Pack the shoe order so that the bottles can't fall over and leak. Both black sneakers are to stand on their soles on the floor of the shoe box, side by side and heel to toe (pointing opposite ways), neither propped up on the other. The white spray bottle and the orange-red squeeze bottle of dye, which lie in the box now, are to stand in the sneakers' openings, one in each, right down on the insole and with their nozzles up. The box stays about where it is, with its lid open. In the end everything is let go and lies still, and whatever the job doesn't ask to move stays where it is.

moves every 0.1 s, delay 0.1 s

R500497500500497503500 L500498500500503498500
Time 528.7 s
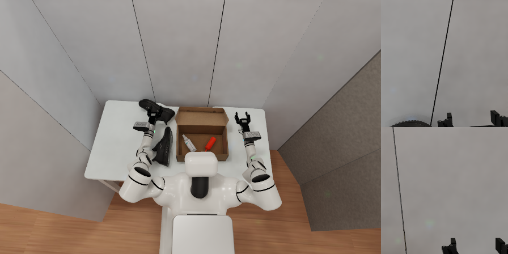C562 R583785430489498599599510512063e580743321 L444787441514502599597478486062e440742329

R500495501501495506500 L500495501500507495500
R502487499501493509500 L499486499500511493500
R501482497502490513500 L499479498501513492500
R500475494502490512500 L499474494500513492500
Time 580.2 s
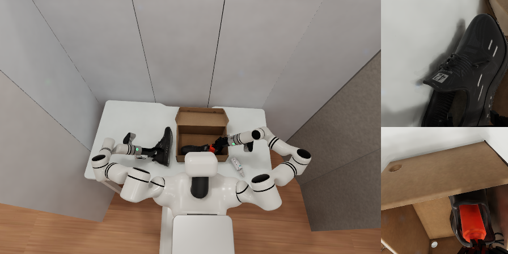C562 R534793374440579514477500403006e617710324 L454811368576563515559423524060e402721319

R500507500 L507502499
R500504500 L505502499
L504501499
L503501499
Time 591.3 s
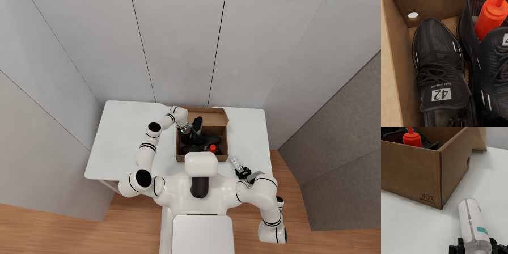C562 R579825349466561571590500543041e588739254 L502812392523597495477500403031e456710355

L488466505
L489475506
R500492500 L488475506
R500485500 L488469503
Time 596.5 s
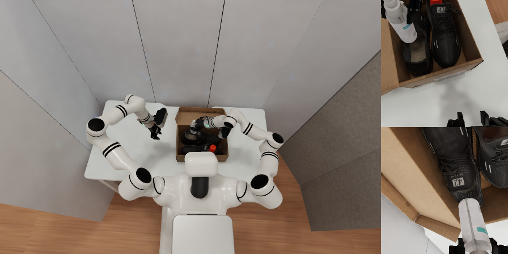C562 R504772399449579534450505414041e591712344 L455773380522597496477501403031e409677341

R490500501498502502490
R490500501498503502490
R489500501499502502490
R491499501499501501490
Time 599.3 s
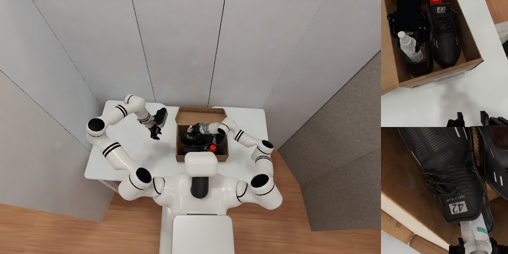C562 R500795401448578535445501417041e585724340 L455773380522597496477501403031e409677341

R501508499
R501508500
R501509499
R500509498
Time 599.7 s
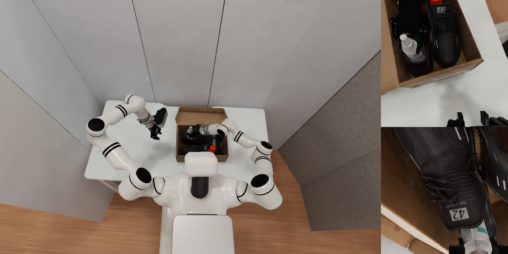C562 R500798401448578535445501417041e584725339 L455773380522597496477501403031e409677341

R501506499
R501502499
hold
hold
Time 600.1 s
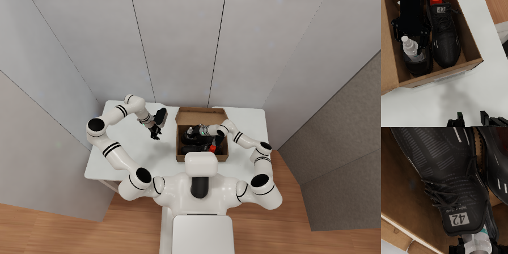C562 R500800401448578534445500417041e584726339 L455773380522597496477501403031e409677341

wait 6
R500501500500500500516
R500500500500500500516
R500500501500500500513
hold
hold
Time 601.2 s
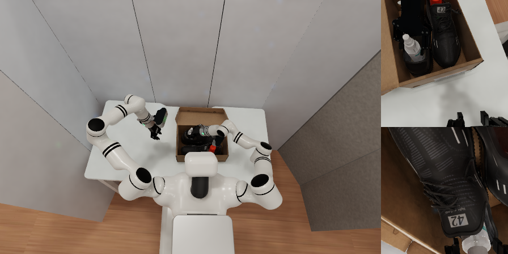C562 R500800401448578534445500417055e584726339 L455774380522597496477501403031e409677341

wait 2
R504491497
R508482494
R515473492
R521468490
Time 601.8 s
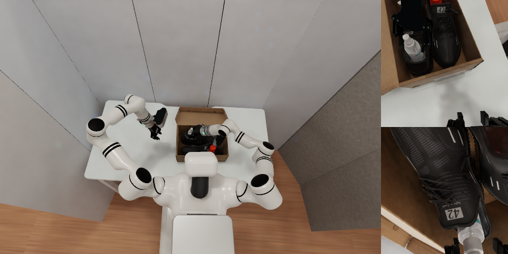C562 R501795399448578534445500416055e587724339 L455774380522597496477501403031e409677341

R523463489
R524462488
R524460488
R525459487
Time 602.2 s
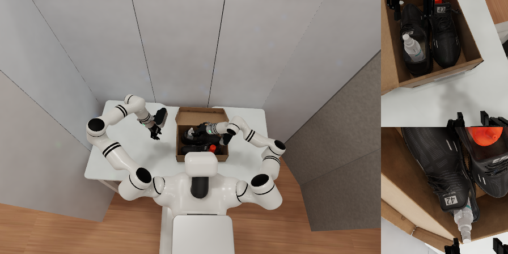C562 R508779394447578534445499416055e597718338 L455774380522597496477501403031e409677341

R522464489
R520470490
R512484494
R506496499
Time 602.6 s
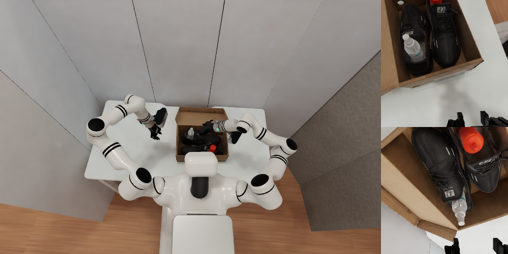C562 R516765390448578534445500417055e604710337 L455774380522597496477501403031e409677341

R502500500
hold
hold
hold
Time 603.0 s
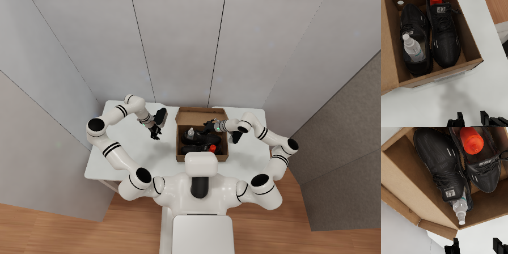C562 R516764389448578534445500417055e605709337 L455774380522597496477501403031e409677341

hold
hold
hold
hold
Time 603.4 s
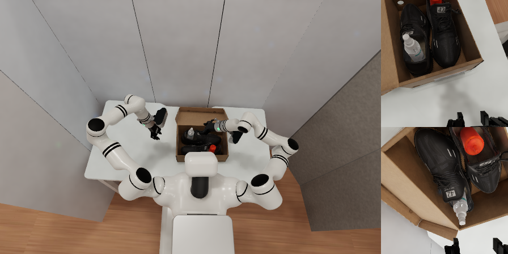C562 R517764389448578534445500417055e605709337 L455774380522597496477501403031e409677341

hold
hold
hold
hold
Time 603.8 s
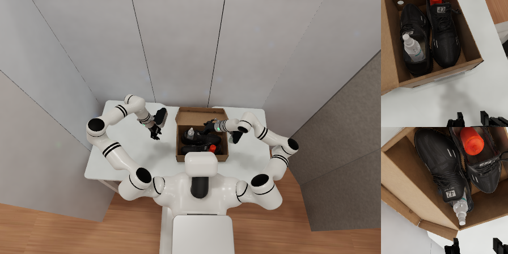C562 R517764389448578534445500417055e605709337 L455774380522597496477501403031e409677341

done
